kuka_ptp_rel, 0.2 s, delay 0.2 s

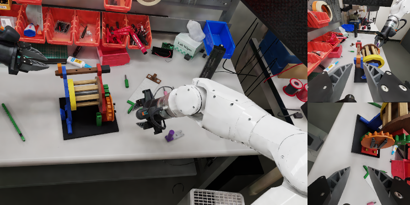R joints 51 -52 -62 -102 49 -6 35, 491 -96 99, 28 46 -84, 80 37 47, 43. L joints -31 -45 54 -48 -97 -2 -80, 565 220 225, 23 -83 -50, -96 -28 3, 26. Camera -15 -8 858, 60 -15 -79, 0 -98 18

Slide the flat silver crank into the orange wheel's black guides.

R: PTP_REL {A1 0.91, A2 -5.03, A3 -0.32, A4 -0.51, A5 -0.37, A6 5.00, A7 2.62}
R: GRIP(42.8)
L: GRIP(25.4)
